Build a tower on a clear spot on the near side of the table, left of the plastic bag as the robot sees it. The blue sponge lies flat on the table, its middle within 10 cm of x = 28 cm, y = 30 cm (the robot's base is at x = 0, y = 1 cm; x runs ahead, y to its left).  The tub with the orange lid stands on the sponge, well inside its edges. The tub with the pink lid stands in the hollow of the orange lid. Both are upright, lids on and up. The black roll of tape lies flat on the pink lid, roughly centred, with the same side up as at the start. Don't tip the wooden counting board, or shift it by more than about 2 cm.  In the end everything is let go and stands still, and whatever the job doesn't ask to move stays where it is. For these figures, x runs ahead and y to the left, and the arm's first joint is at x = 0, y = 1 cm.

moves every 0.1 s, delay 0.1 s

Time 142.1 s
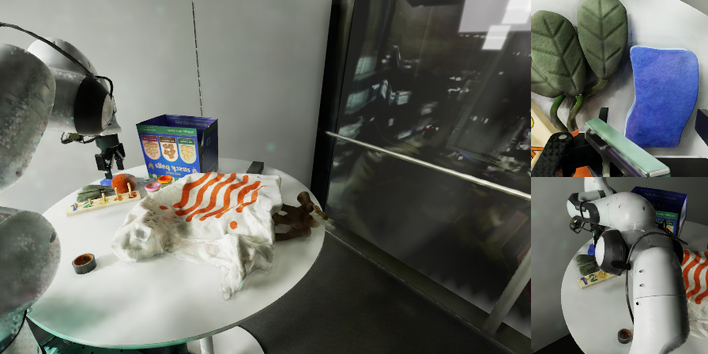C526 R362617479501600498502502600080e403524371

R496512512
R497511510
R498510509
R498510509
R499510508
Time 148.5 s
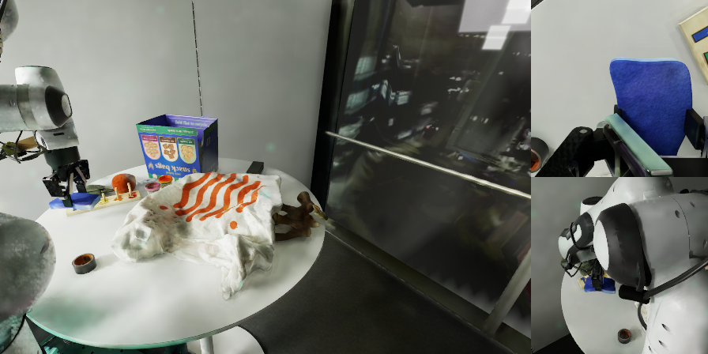C526 R369605412499600497503503600058e411472325

R508524461503499500490
R507518471503499499490
R505518477503500499490
R503517483504500499490
R501513487504500499490
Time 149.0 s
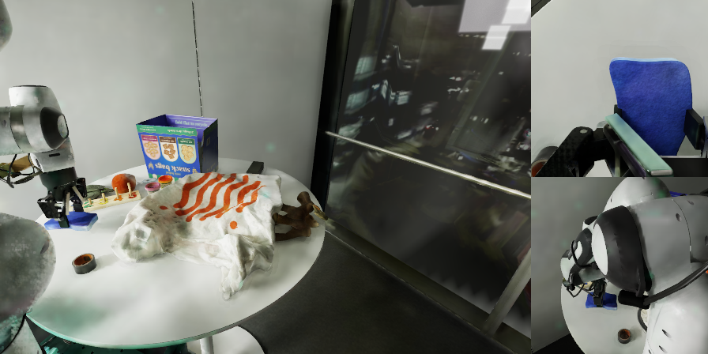C526 R371614401499600497502503600058e411471323

R500515490504499499490
R499516492503499499490
R498514494503499499490
R498514495503499500490
R498514496503498500490
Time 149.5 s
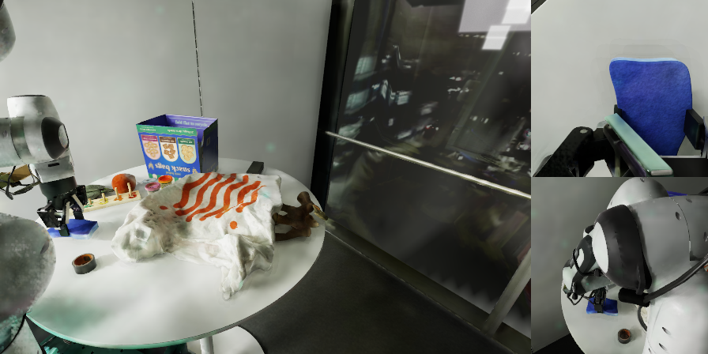C526 R372618398499600498503502600057e411471324

R499512496503498499490
R499512497503499499490
R499511497
R498511497
R498510497
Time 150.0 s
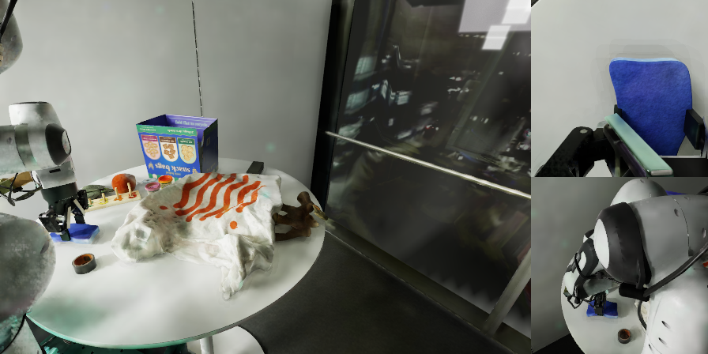C526 R372621398500600498503502600057e411472327

R498508497502498500490
R498505497502498500490
R498503498503498500523
R497502498503498500523
R498502498503498500523
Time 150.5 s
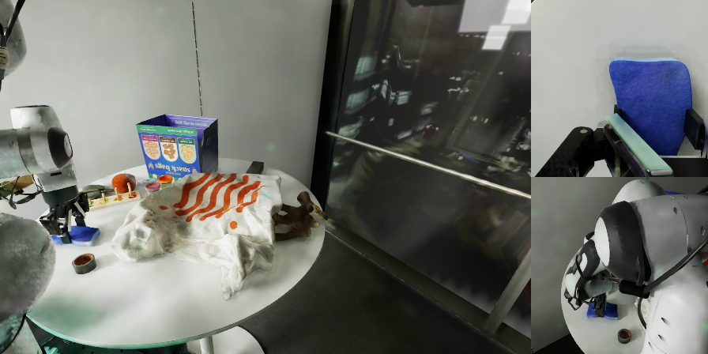C526 R372623398499600498503502600061e411473329

R498502497502499499516
R499502497501499499506
R499501498
hold
hold
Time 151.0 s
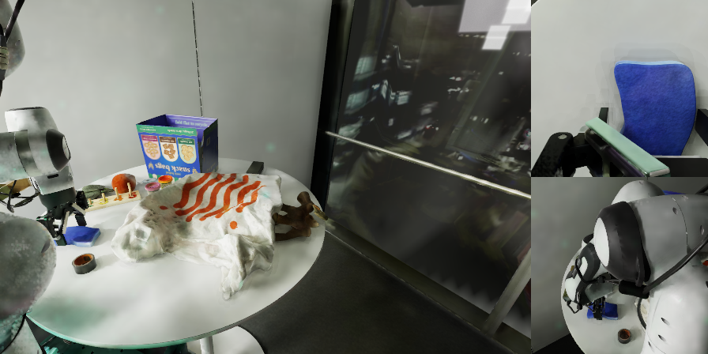C526 R371624397500600500502500600081e411473328

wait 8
R501492502
R502484504
R509472516
R517461528
R524461536499496500500
R527466540499492500500
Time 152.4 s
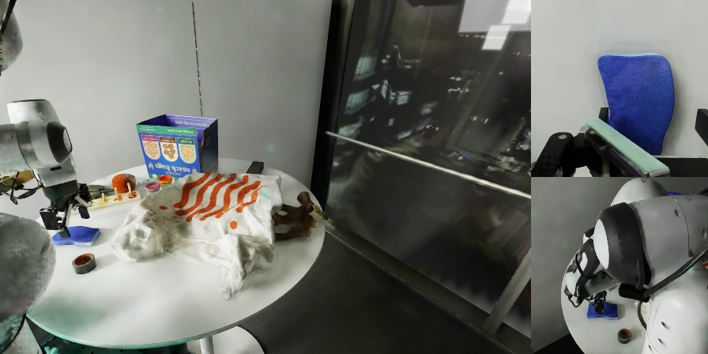C526 R373618402500600502503498600081e411472326

R527474539498489500500
R518484526497491501500
R516489526496491501500
R516492529496490501500
R518492536495489501500
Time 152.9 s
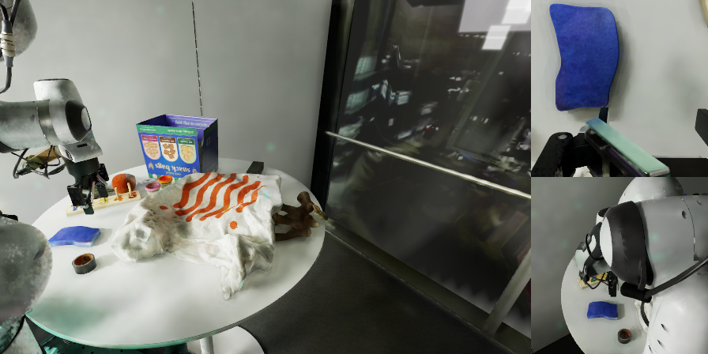C526 R383610415501600504494496600081e414471326

R514495529496491501500
R516497532496491501500
R517498534496489501500
R521497539496488501500
R517498531496490501500
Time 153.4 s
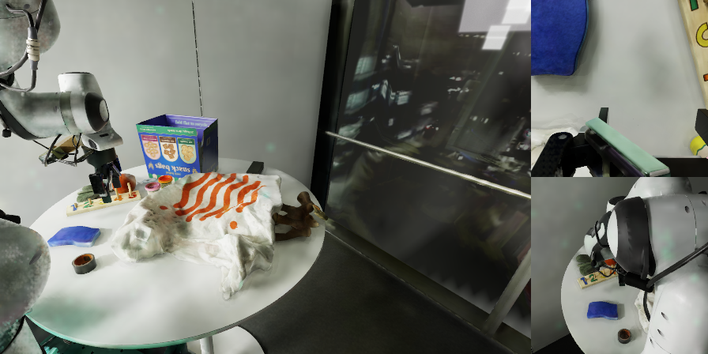C526 R389607427501600503485497599081e416474331

R518498533496490501500
R518499535496489501500
R521497541497488500500
R516498532497490500500
R517499534496490501500
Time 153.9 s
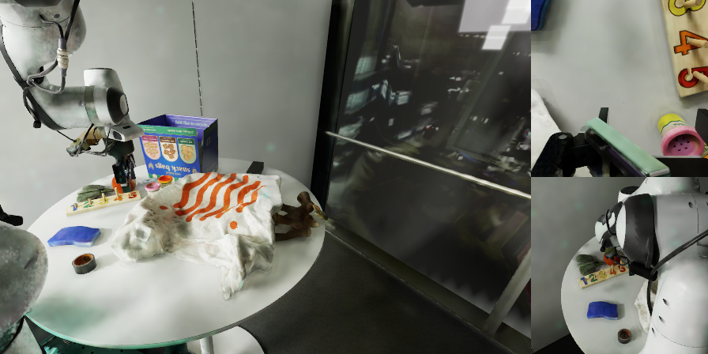C526 R397605439501600503475497597081e419478338

R518499536496489501500
R521498541496487501500
R517498533497490501500
R517500532497490501500
R515500530497490501500
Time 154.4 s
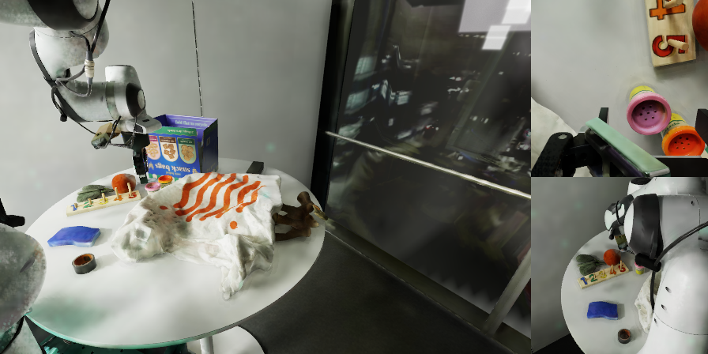C526 R404604451501600503466498594081e422483345

R515500529497490501500
R514499527497491501500
R512500523497492501500
R508500516497494501500
R506501513497495501500
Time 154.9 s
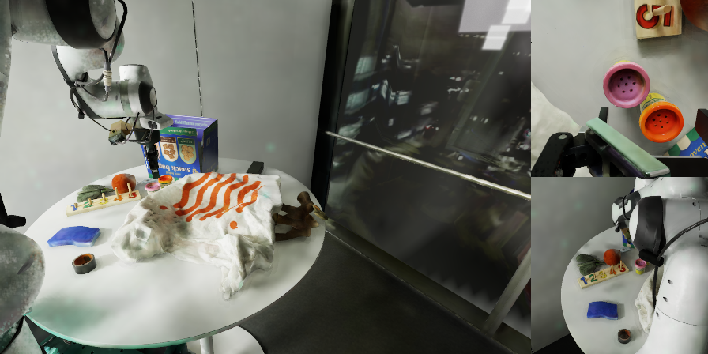C526 R409604460501600503459498591081e424487350

R506501511497495501500
R506501510497495501500
R507501510497495501500
R507501510497496501500
R507501510497496501500
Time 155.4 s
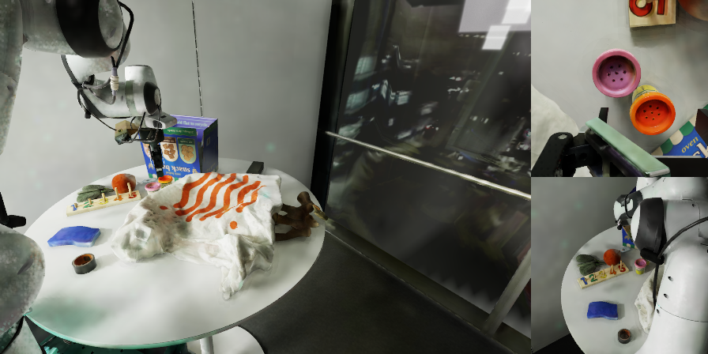C526 R411605463501600503457498590081e424490353

R506501509497496501500
R504500506497496501500
R503500504497496501500
R502499502497497501500
R502499501497497501500
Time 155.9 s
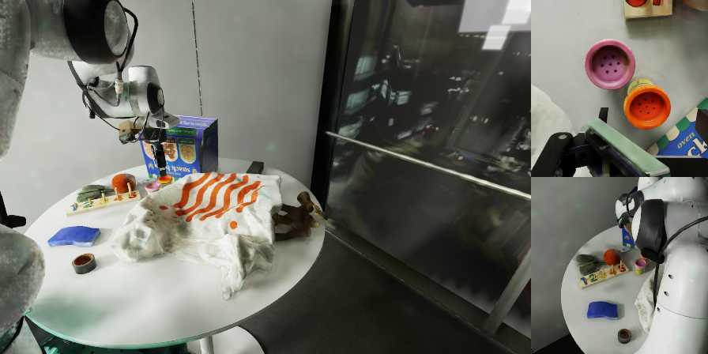C526 R412606466501600503456498590081e425492355

R502499500497497501500
R502499500497497501500
R501499500498497502500
hold
hold
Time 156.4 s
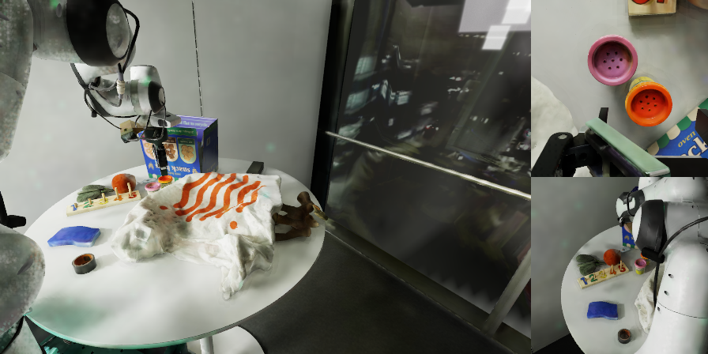C526 R413605466501600501454500589081e425493355

R497500499
R496499499
R496499499
R498499499
hold
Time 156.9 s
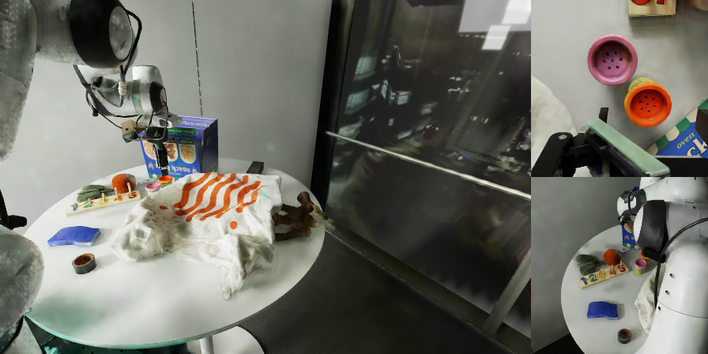C526 R413606466500600500453500588081e426493355

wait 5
R501505501
R502509502500498499500
R502516502
R502520503500497499500
R503521505
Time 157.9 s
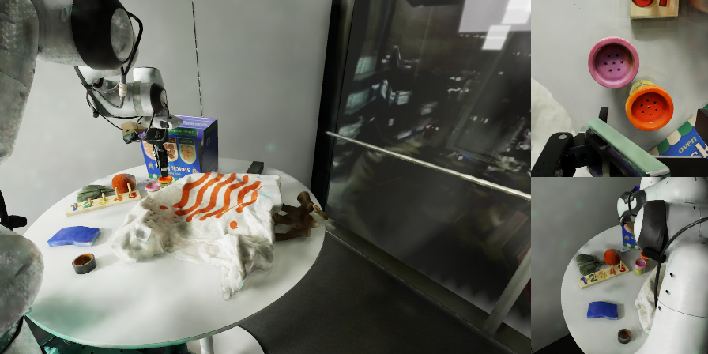C526 R413607465499600499452500588081e426494356

R503519507
R504514509503499499500
R504512510503499499500
R505511509503499498500
R504512509503499498500
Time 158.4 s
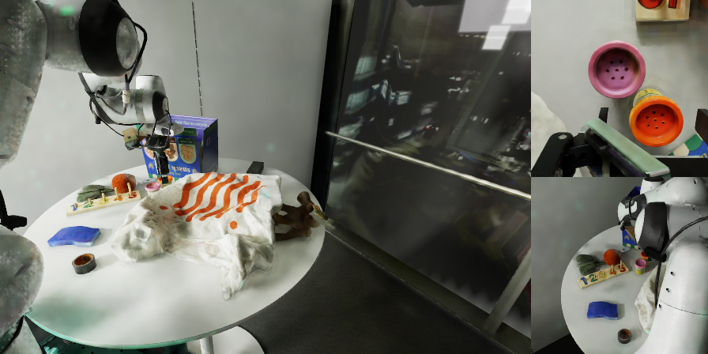C526 R412613464498600497451501587081e426496358

R504513509503499498500
R505512509503499498500
R505509509503499498500
R505506510503499498500
R505504510504499497500
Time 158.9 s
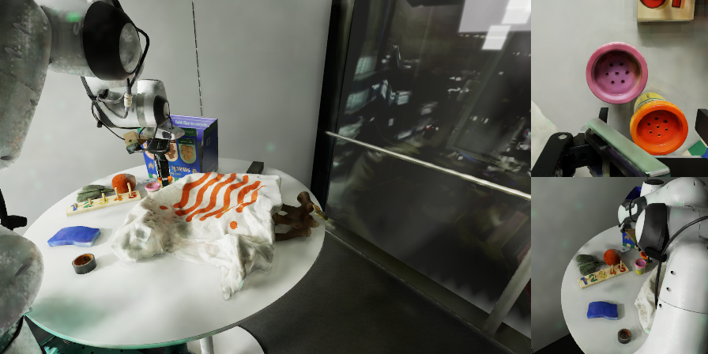C526 R412616464497600497451502587081e427498359

R505503509504500497500
R505503509503500497500
R504503506502500498500
R502503504
R500502503
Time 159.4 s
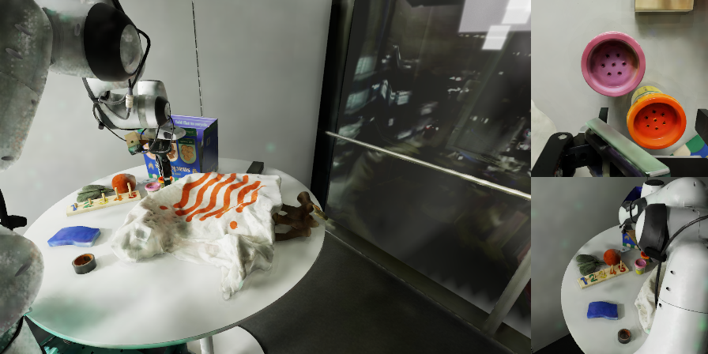C526 R414616466499600499450500587081e427498359

hold
hold
hold
hold
hold
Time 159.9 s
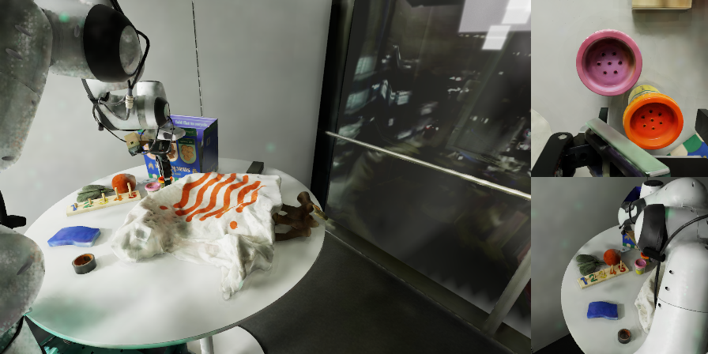C526 R413617467499600500450500587081e426498360

hold
hold
hold
R500500499500500500460
R500500499500500500460
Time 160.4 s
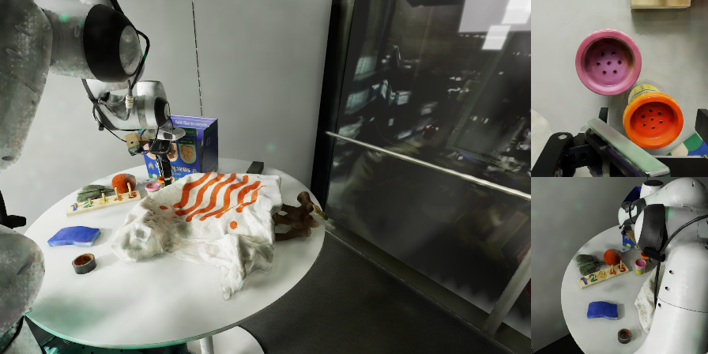C526 R413616467500600500451500587079e426498360

R500500499500500500460
R500500499500500500460
R500500499500500500460
R500500499500500500460
R500500499500500500460
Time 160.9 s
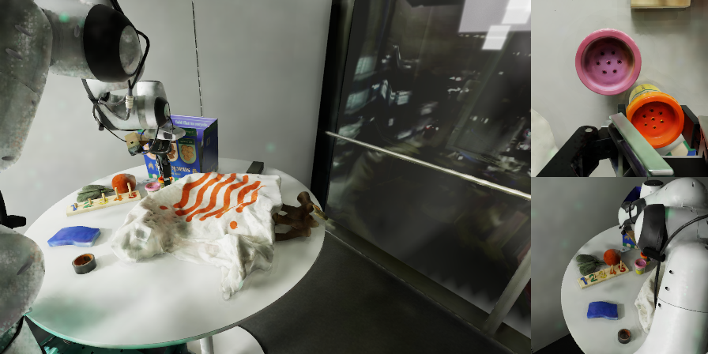C526 R413616467500600500451500587051e426498360

R500500499500500500460
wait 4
R500490499
R500480499
R500458498
R499437497
R494422486
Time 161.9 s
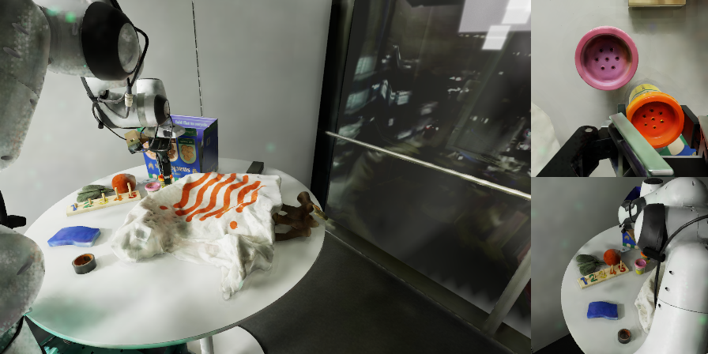C526 R414613468500600501451499587051e426497358

R487415475
R480435462
R477459451
R475480443497500502490
R482492450497500501490
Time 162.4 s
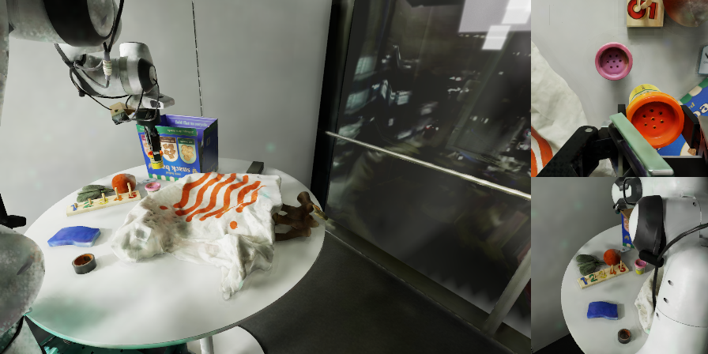C526 R409590462501600502450499587051e423486348

R482499452
R480502454
R477505452
R480503459
R479502457
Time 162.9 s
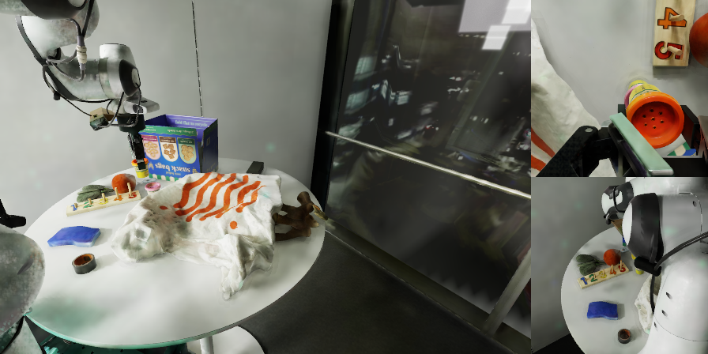C526 R401592448502600499450502587051e421479340

R479502456
R477503452
R481501459
R481501458
R480502457
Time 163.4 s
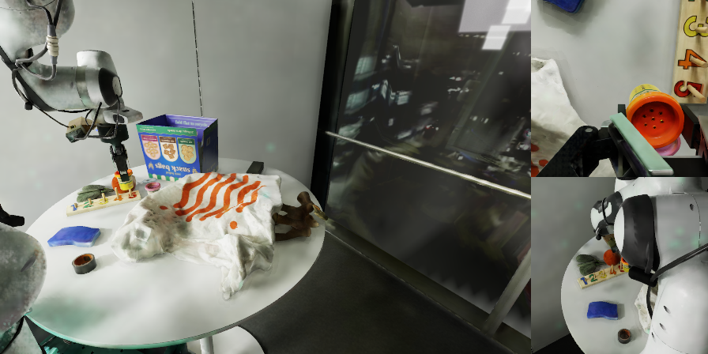C526 R394596435502600499450502586051e418475332

R478503454
R481502461
R481502460
R481503459
R479505456
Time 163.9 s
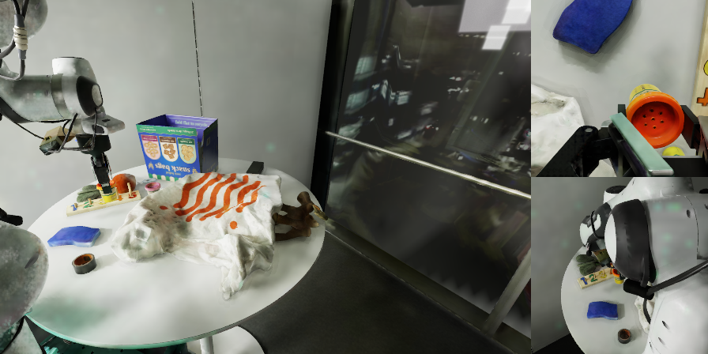C526 R386600422501600499450502586051e415471325

R483503463
R483503463
R484503465
R485503467
R486503469
